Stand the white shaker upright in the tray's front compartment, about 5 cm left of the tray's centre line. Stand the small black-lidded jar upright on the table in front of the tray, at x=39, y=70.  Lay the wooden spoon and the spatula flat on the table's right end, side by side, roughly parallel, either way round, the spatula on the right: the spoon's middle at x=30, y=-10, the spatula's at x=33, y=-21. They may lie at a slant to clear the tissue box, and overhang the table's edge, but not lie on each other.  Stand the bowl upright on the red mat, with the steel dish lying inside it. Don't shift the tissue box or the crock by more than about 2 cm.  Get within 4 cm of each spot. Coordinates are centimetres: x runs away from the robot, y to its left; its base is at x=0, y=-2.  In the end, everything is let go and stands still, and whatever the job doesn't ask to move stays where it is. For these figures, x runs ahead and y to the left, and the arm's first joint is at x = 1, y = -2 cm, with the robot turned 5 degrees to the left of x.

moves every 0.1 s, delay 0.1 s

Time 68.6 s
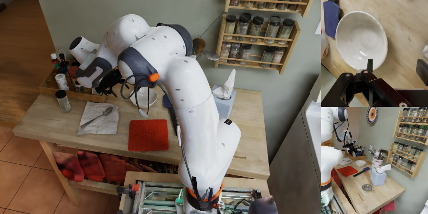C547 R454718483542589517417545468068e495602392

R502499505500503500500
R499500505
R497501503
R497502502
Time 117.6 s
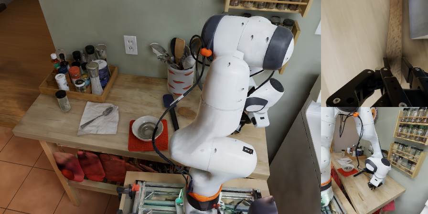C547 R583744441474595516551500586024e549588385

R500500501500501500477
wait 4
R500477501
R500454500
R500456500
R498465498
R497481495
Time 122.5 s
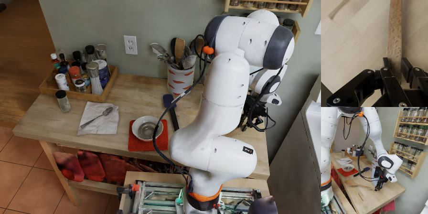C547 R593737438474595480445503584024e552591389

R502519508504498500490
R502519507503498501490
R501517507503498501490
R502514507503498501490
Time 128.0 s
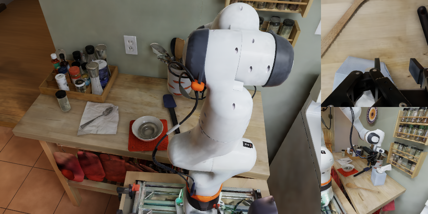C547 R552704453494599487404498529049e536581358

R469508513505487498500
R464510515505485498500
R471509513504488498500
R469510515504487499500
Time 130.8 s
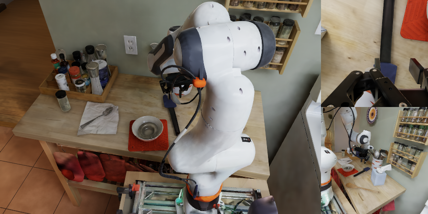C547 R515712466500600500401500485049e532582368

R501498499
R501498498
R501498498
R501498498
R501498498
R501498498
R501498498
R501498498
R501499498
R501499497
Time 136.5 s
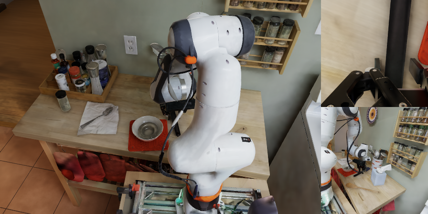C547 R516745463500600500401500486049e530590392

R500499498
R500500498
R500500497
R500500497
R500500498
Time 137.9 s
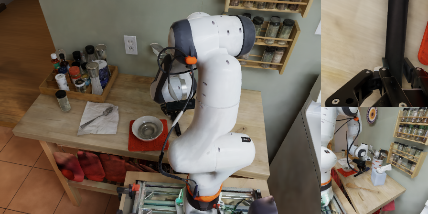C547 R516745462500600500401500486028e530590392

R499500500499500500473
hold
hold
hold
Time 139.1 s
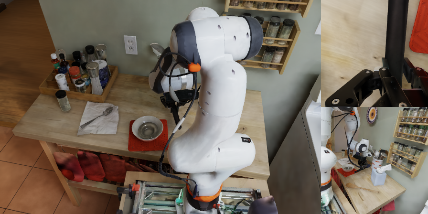C547 R516733464501600499401501486028e531586382

R500502496
R500501498
hold
hold
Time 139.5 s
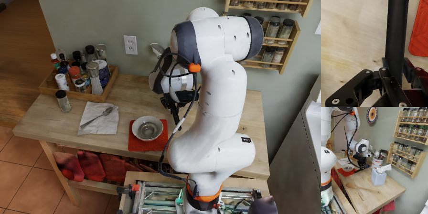C547 R516733462500600498401500487028e531586382

R499499502
R499499502
hold
hold
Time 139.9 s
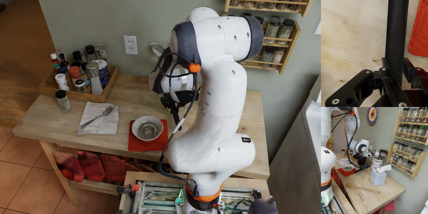C547 R516733462500600499401500486028e531586382

hold
hold
hold
hold
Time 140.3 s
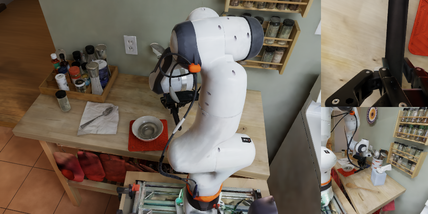C547 R516733462500600500401500486028e531585381

R509481487498500501490
R517463474497501502490
R527446462495502502490
R533434454495503502490
R538431451496505502490
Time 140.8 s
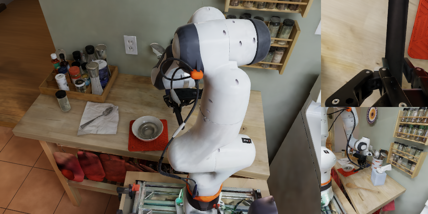C547 R520725457498600497401497487028e532583371

R540432450497507502490
R544438451499512502490
R547443453501516501490
R547455460503518499490
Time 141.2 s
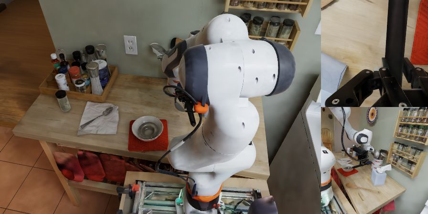C547 R531706445495600495400495496028e533582345

R547465466504520497490
R539476473504518496490
R539482476502519495490
R542486477501521494490
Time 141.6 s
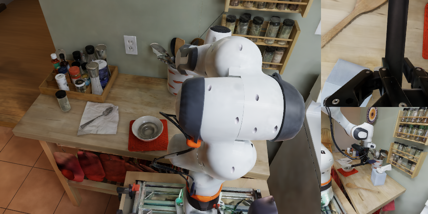C547 R542697438495600501401495511027e531587327

R541488480501520495490
R544492480499520495490
R546497479498519496490
R549500478497520497490
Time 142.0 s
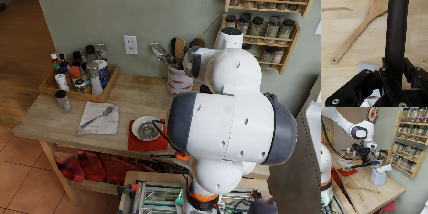C547 R555694432500600504405499530027e526591319

R537500482496515498490
R536508484496515498490
R536514486496516499490
R541521486496518499490
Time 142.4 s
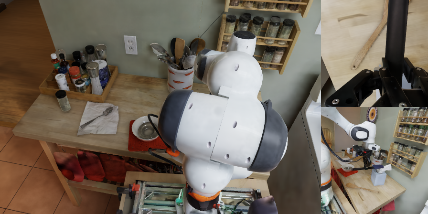C547 R565695427502600503410500543027e522591319

R536520491496515499490
R534527494497515499490
R533533497497516500490
R534539497497518500490
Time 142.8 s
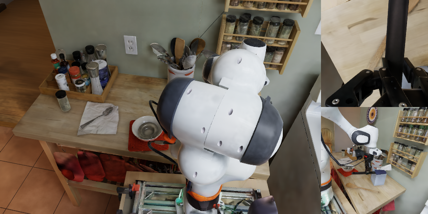C547 R573701423502600502416500555027e522589324

R529534497497515500490
R530536497497515500490
R531538498497516500490
R533542497497518500490
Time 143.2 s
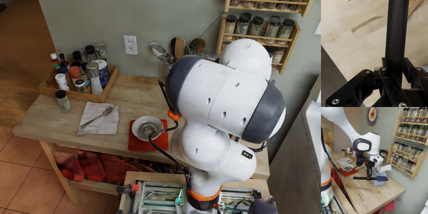C547 R580711422501600502425499566027e526585334

R529536497497515500490
R527539497497514500490
R526542498497513500490
R526545499498513500490
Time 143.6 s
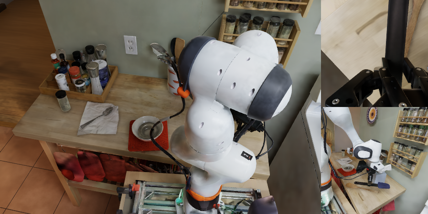C547 R586721421500600502434499575027e532582345

R522539499497511501490
R517538500497509501490
R514534502497506500490
R512531504498504500490
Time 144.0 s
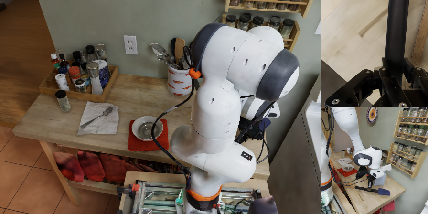C547 R590730419500600502440499580027e539581356

R510527504498503500490
R509524505
R508520505
R508518505
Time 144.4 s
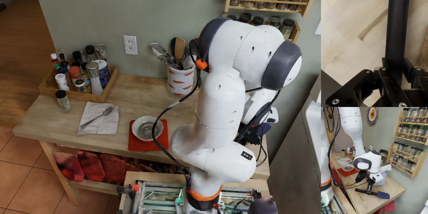C547 R590737419500600501443499582027e544582364

R508516504
R508515504
R508515504
R508513504
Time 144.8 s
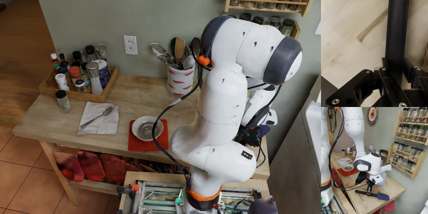C547 R591741419500600501444499583027e546583369

R508511504
R507508504
R507506504
R506505504
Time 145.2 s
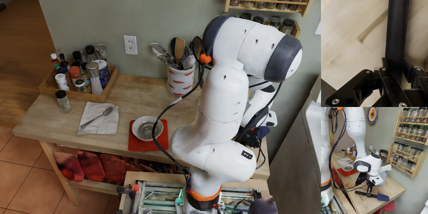C547 R591743419500600501444499583027e547584372

R506505504
R505505504
R504504502
R503503501
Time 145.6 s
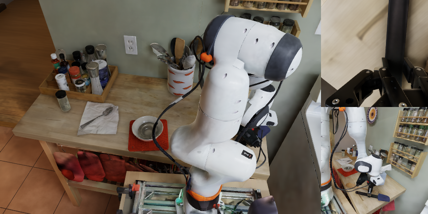C547 R592743420500600500443500582027e548585374

hold
hold
hold
R498498499
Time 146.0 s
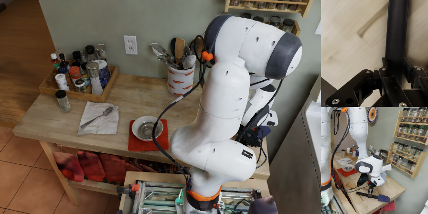C547 R593744420500600500443500582027e549585375

R498498499
R498498499
R498498499
R498498499
R498498499
R498498499
R498498499
R498498499
R499499500
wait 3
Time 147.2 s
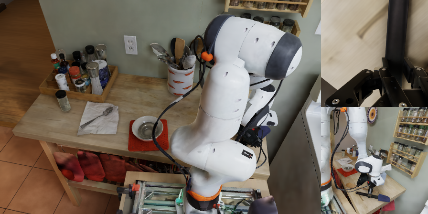C547 R593744420500600500443500582027e549585375

hold
R500500500500500500521
R500500500500500500521
R500500500500500500521
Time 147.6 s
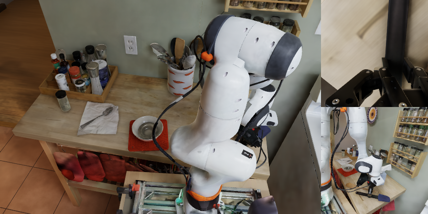C547 R593744420500600500443500582031e549585375

R500500500500500500513
hold
hold
hold
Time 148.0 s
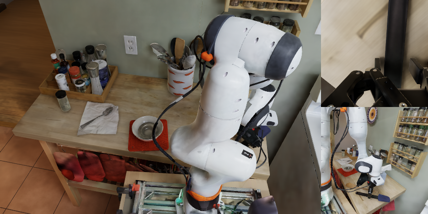C547 R593744420500600500443500582049e548585374

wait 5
R500483500
R500465500
R500449499
R500438498
R501433496
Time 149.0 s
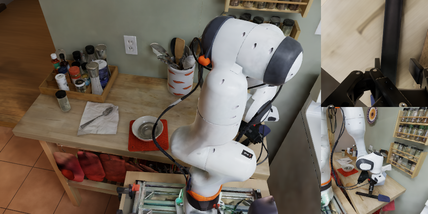C547 R592737421500600500442500581048e545583366

R501433494
R502451494499503499500
R502470494498503499500
R503487494497503499500
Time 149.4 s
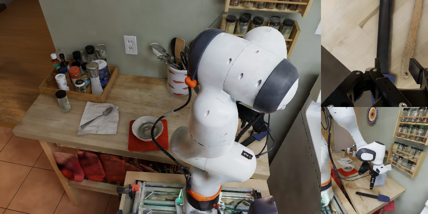C547 R592720422499600502442498581048e536582348

R503497494497502499500
R503501494496502499500
R503501494496502499500
R503501496497502499500
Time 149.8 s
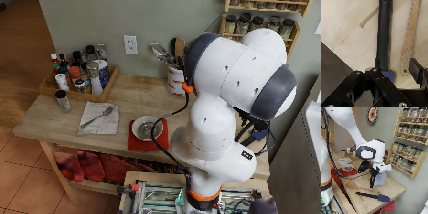C547 R592718421500600502443498582048e534582345

R503500498
R503500500
R502500501
R502500501
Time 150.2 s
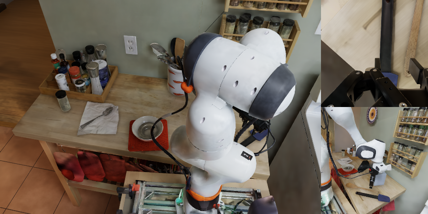C547 R592718420500600500444500583048e533582345

R502500501
R502500501
hold
hold
hold
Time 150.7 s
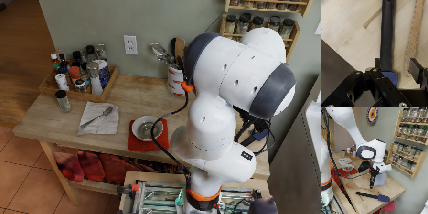C547 R593718420500600500444500583048e534582346

hold
hold
hold
hold
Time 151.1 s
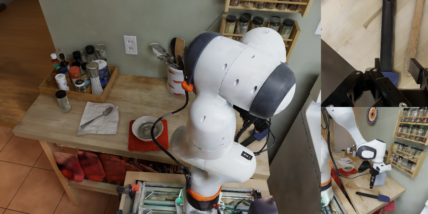C547 R593718420500600500444500583048e534582346

hold
hold
hold
hold
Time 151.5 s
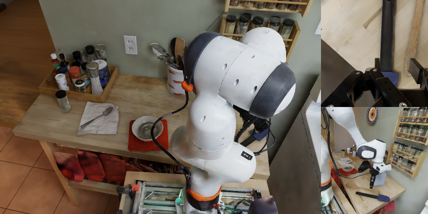C547 R593718420500600500444500583048e534582346

hold
hold
hold
hold
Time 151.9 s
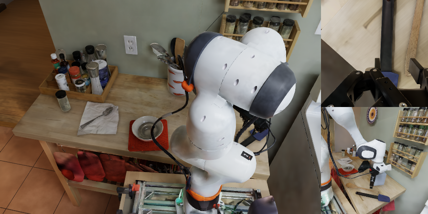C547 R593718420500600500444500583048e534582346

done
